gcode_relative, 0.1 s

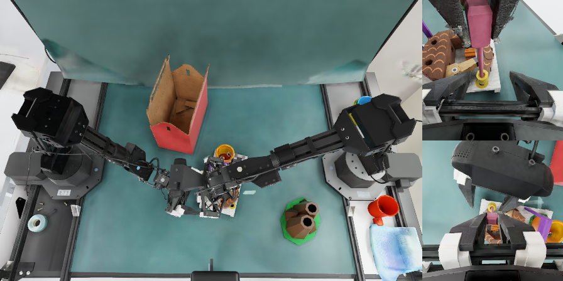R -106 25 135, 9 30 -95, 100 -7 7, 15. L -112 27 35, -32 -82 -48, -93 37 -1, 63. Camera -304 -1 906, 42 1 -91, 0 -100 -1

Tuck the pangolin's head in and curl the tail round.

T1 G91 G1 X-0.5 Y0.1 Z0.0 A0.0 B0.0 C0.0 S0.0
T2 G91 G1 X0.0 Y0.0 Z0.0 A0.0 B0.0 C0.0 S65.2
